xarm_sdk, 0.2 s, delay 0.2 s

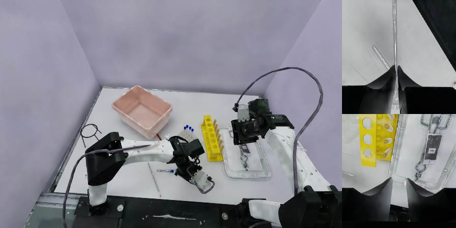R 271 -276 177, 43 12 -89, 25 -97 -1, 26. L 135 -68 49, -26 -42 -87, -80 60 -6, 5. Camera -130 -2 835, 63 4 -78, 7 -100 0
right.set_servo_cartesian([271.5, -276.5, 177.2, -179.3, -26.6, 14.4])
right.set_gripper_position(243)
left.set_servo_cartesian([135.3, -68.0, 49.4, -176.4, -29.3, -128.8])
left.set_gripper_position(48)

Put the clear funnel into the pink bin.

right.set_gripper_position(239)
left.set_servo_cartesian([136.4, -69.9, 63.5, -174.1, -30.1, -130.0])
left.set_gripper_position(0)
